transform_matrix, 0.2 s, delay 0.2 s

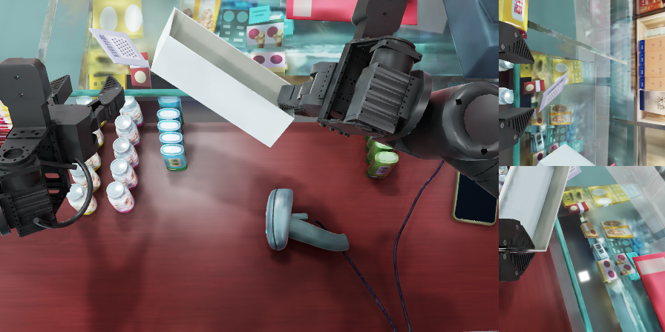R 512 -80 207, 40 31 -86, -19 -89 -41, 4. L 538 220 214, 82 0 -58, 0 -100 0, 57. Camera 149 2 868, 37 -3 -93, -1 -100 2
right matrix: 0.894 -0.195 0.404 0.512 -0.335 -0.889 0.312 -0.080 0.298 -0.414 -0.860 0.207; gripper: 0.004
left matrix: 0.576 0.005 0.818 0.538 0.005 -1.000 0.002 0.220 0.818 0.003 -0.576 0.214; gripper: 0.057

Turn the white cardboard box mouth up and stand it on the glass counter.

right matrix: 0.866 0.024 0.499 0.565 -0.114 -0.963 0.244 -0.098 0.486 -0.268 -0.832 0.206; gripper: 0.000
left matrix: 0.576 0.004 0.817 0.538 0.005 -1.000 0.001 0.220 0.817 0.003 -0.576 0.214; gripper: 0.056
